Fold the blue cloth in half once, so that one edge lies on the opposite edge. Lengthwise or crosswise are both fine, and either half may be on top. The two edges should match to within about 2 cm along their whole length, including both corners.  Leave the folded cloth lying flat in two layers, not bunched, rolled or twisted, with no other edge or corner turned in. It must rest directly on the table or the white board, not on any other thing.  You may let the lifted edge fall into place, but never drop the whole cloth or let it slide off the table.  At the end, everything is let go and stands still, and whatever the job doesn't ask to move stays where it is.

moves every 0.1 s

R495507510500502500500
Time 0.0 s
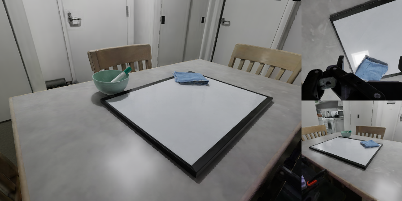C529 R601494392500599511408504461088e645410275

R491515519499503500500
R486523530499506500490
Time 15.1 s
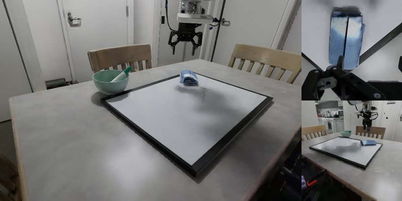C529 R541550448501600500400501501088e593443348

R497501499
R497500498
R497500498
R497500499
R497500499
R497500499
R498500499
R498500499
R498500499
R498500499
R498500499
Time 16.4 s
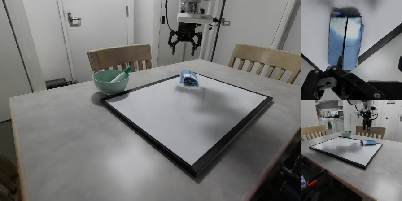C529 R540550448500600500400500500088e594443348

hold
hold
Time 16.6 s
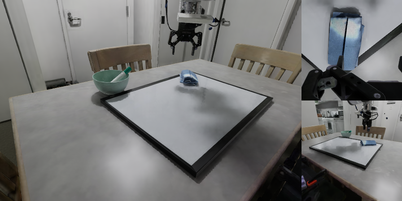C529 R540550448500600500400500500088e594443348

hold
hold
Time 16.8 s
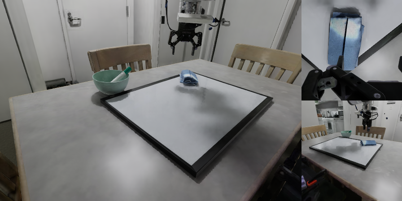C529 R540550448500600500400500500088e594443348

done
